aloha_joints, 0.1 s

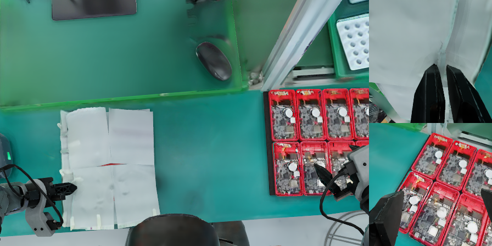R joints 20 -47 -59 -29 21 58 72, 187 -320 146, 69 30 -66, 39 -92 -1, 79. L joints -72 106 -100 -2 76 -42 35, 171 251 33, 14 -52 -84, 2 85 -52, 8. Camera 98 -5 939, 22 -1 -97, -7 -100 0
[-1.250, 1.855, -1.752, -0.034, 1.328, -0.740, 0.606, 0.10, 0.355, -0.812, -1.021, -0.502, 0.359, 1.019, 1.264, 0.99]

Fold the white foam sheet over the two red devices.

[-1.249, 1.863, -1.755, -0.034, 1.326, -0.741, 0.594, 0.00, 0.355, -0.812, -1.021, -0.502, 0.359, 1.019, 1.264, 1.00]
